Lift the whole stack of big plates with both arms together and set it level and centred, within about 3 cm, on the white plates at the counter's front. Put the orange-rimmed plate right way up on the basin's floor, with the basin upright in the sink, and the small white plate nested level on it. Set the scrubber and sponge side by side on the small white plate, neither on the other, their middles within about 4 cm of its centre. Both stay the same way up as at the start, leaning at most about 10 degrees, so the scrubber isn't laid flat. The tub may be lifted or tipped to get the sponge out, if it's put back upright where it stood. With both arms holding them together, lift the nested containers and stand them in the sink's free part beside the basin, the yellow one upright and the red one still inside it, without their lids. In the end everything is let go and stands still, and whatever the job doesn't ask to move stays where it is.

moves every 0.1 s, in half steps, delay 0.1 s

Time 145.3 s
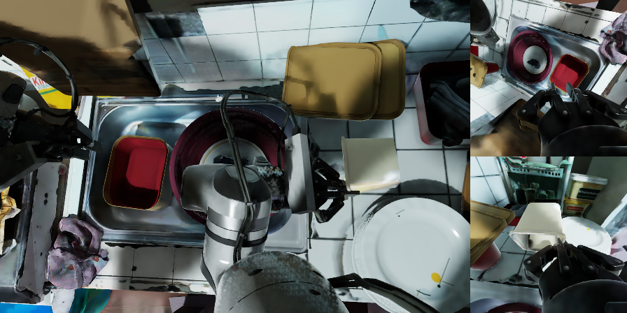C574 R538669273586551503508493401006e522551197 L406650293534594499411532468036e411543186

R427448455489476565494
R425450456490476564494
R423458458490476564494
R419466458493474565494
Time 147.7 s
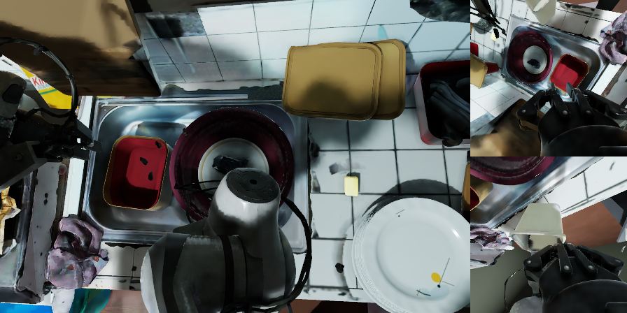C574 R463673225466580451584502445006e532541179 L406650293534594499411532468036e411543186

R498540508502490506494
R499536510503492505494
R501536512503494505494
R502540513505496504494
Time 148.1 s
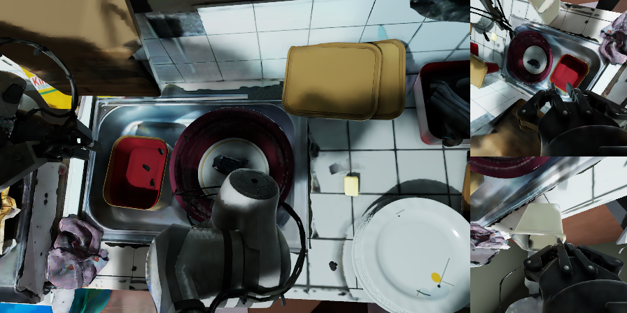C574 R463678223466578448585502448006e528543183 L406650293534594499411532468036e411543186

R502534513507496503494
R503526515507496503494
R502518518509496503494
R502514518509496503494
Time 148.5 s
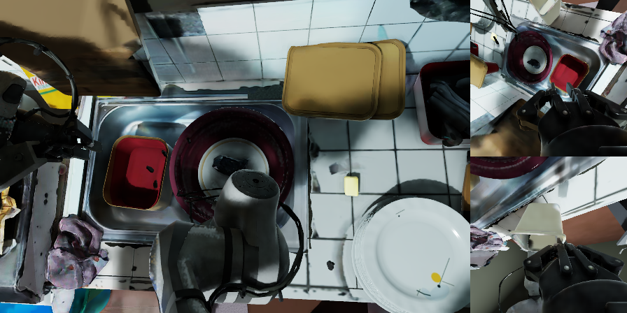C574 R463681223466577446585502448006e526544185 L406650293534594499411532468036e411543186

R501512516509496503494
R503512515509496503494
R503512512507496503494
R503510508
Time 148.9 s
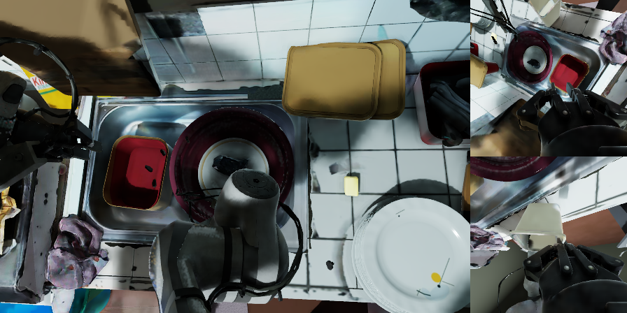C574 R463681224465578448586504449006e526544185 L406650293534594499411532468036e411543186

R502506503
hold
hold
hold
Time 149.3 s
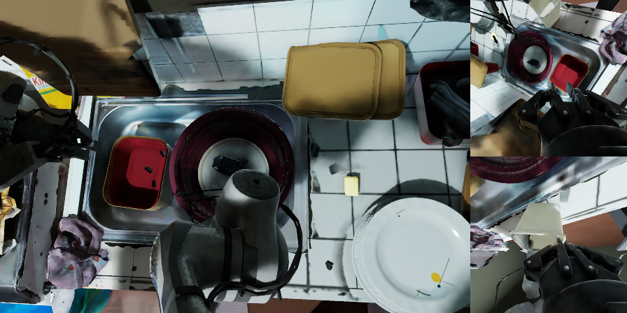C574 R463683225466579449587505450006e525544186 L406650293534594499411532468036e411543186

hold
R500498500500502500524
R500498500500500500524
R500498500500500500523
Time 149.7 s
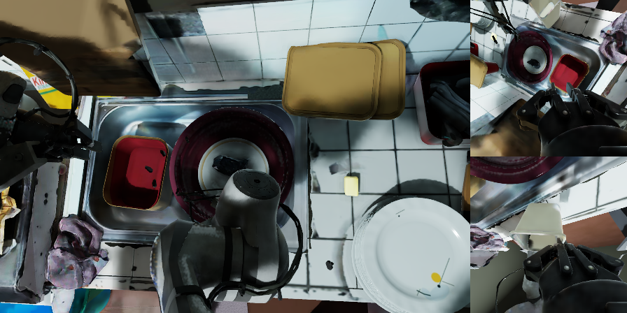C574 R463683225465579449586506450011e525544186 L406650293534594499411532468036e411543186

R502498499500500500514
R502498499500500500506
hold
hold
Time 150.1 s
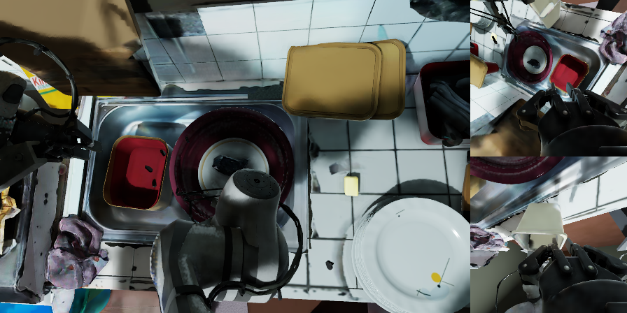C574 R463682225465579449586506450030e526544185 L406650293534594499411532468036e411543186

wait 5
R502476499
R502454499
R504432499
R508418497
R530428516501516487500
R551442536505530479500
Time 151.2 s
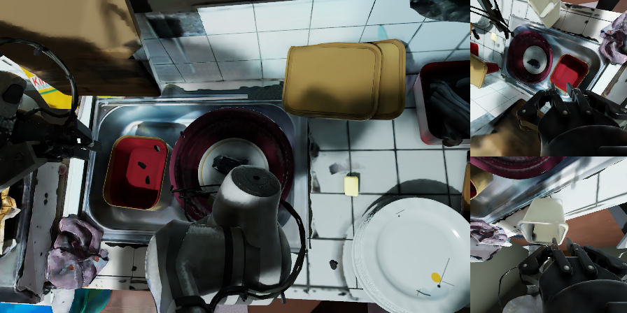C574 R462675226464579450586508450030e529542182 L406650293534594499411532468036e411543185

R575460554510546472500 L522508471501502504500
R591474564512554468500 L543516442501502509500
R600484570514560464500 L561524418502504513500
R598486571516562463500 L567526409502504518500
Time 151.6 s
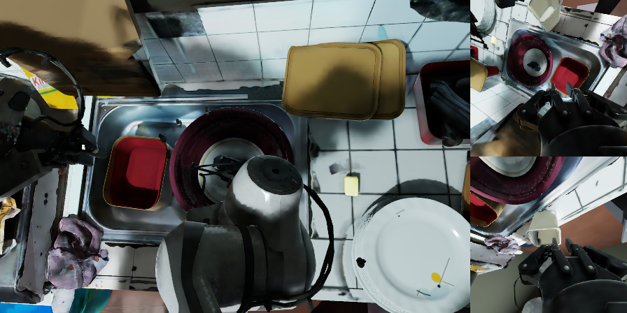C574 R470669236464585462574501433030e536540176 L410651288533594498410531469036e414543182

R597486572517562464500 L566526408505502521500
R594486572517562464500 L560522409507502522500
R595486573517562464500 L557520409508502523500
R593488575517564464500 L554518408509502520500
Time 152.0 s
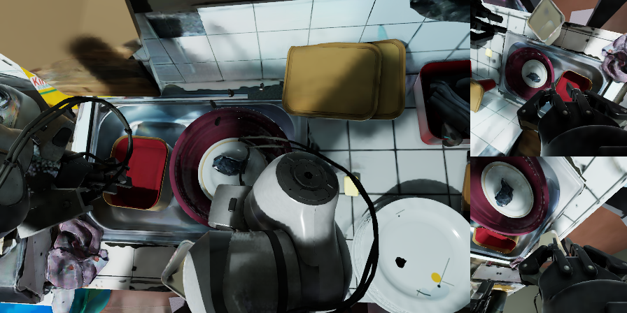C574 R484667248470593479550497414030e542538171 L422656274526596496407524473036e426546169

R597494572517562464500 L554518408509500520500
R597502570518558466500 L556518407508498519500
R603518563513544472511 L557516406508498519500
R607532558507534478512 L562516405507498517500
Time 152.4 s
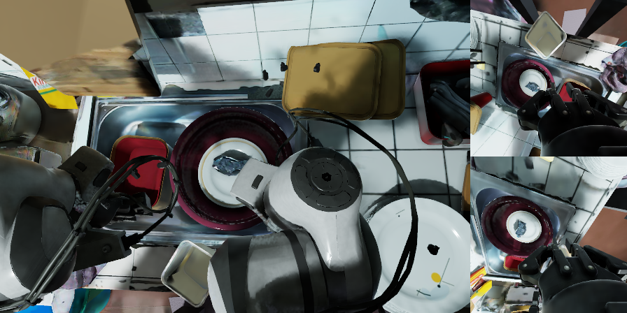C574 R498666260482598494523498403030e544538170 L432661260517599497404515477036e437552151

R614546556505526482519 L563516404506500516500
R618558558502522482510 L565516403504500517500
R622564560500518483519 L564518402503500515500
R621566561500518483510 L567522402503498515500
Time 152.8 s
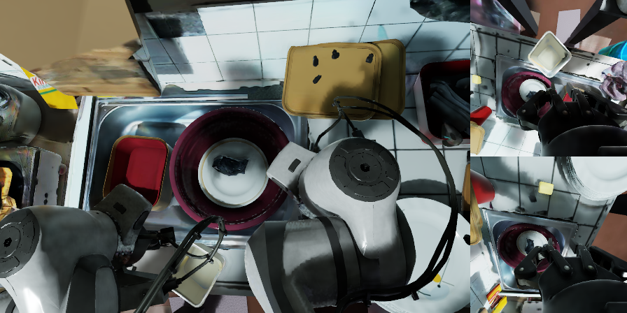C574 R517672268489599499509500400051e543539174 L443664244506600499402506481036e439561131

R620564567500516483519 L557520416503498512500
R619564569500514483511 L545516431502496511500e509584410
R603556563500510486514 L526510456502496506500e518574437
R586550556500506486506 L512506478499494503500
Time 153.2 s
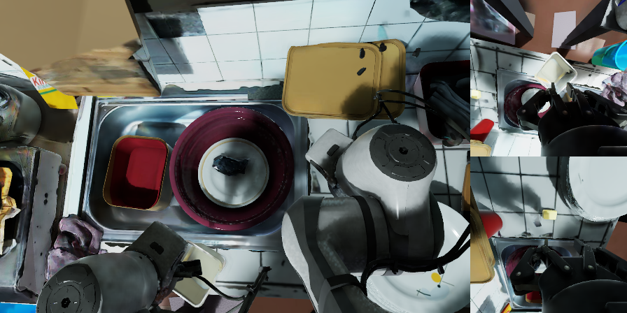C574 R534680276495600500499500400070e542541183 L451667233500600500401500483036e438569119

R554534541499502488505 L504502492500494500500
R529522529500498493500 L504502495499494498500
R513512520501498494500 L507504493498494497500
R509508513 L509504492495494496500
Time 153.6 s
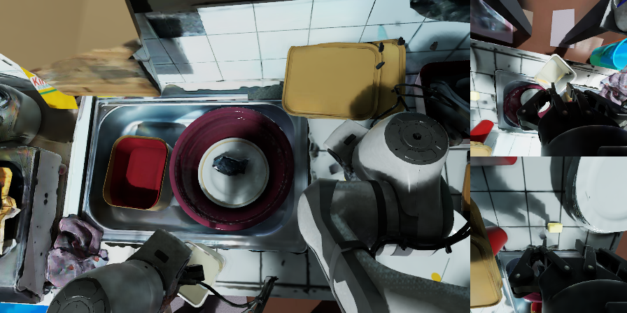C574 R540683279498600500497499400075e541543189 L451667232499600502402499483036e439573115

R508506512 L507504496496494498500
R508506512 L503502501
R508506509
R504506507 L504500502
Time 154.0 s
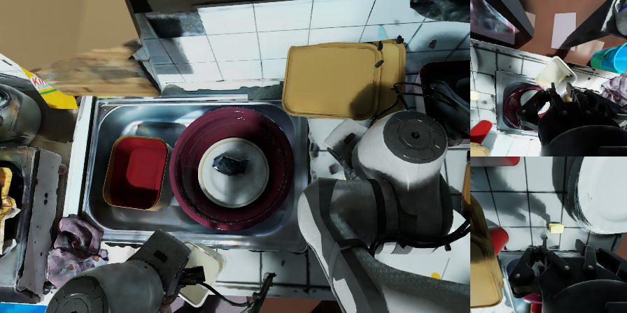C574 R540683280499600500498500400075e541543190 L451667231500600500402500480036e440574115

R502504503 L506498501
L506498501
L506498501
hold
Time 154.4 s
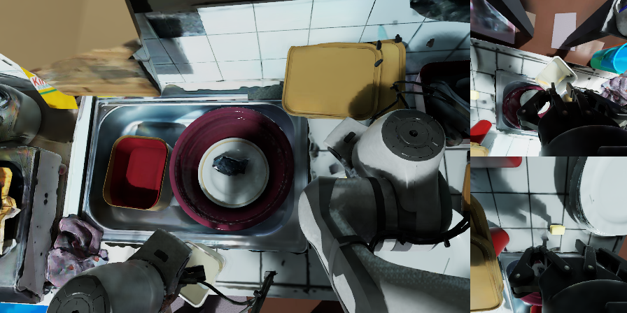C574 R541684281500600500499500400075e541543191 L451667232500600500402500480036e440575115

hold
hold
hold
R503506498500502507500 L499526498
R506512498501504516500 L501552497500496500500
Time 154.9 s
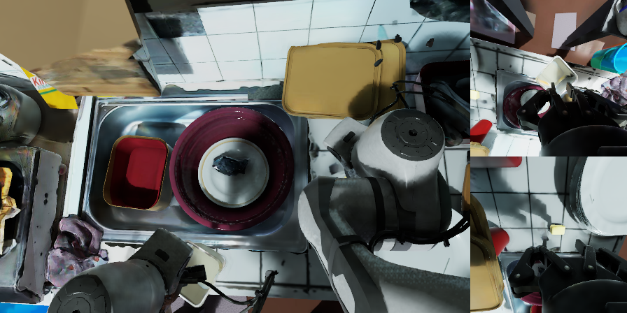C574 R541684281500600500498500400075e541544191 L452667232500600500402500480036e441575115

R512526497501506531494 L502572499500494500500
R518538495502504542494 L499582503503492501500e526512517
R524546496502504547491 L496574505504494499500e521508517
R525548498504504548500 L494564506504496499500
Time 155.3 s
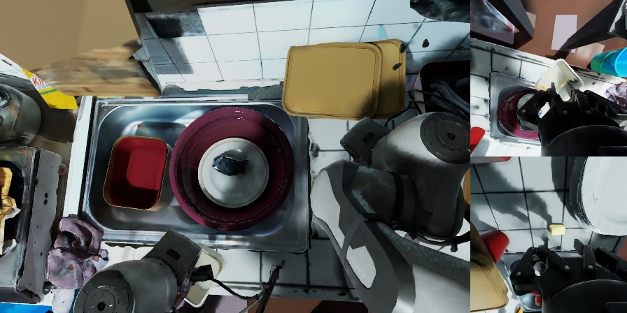C574 R543687280486599501493500400068e542544193 L453677230499600498403499477036e444577117

R516540502503502541495 L491554508
R505530504503500537500 L492550510
R494516509504496524500 L492548510505502497500
R487506509504496517500 L494548509505504497500
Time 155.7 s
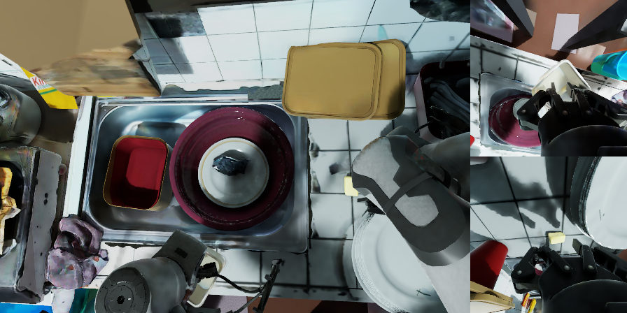C574 R548693279468595502489499401063e546547199 L453686230498600498403498474036e448580119

R481500508503496512500 L496548508505504497500
R480496506504496509500 L496546508505504497500
R483496504503496508500 L497532507505504497500
R488496503503496508500 L498516508503506498500
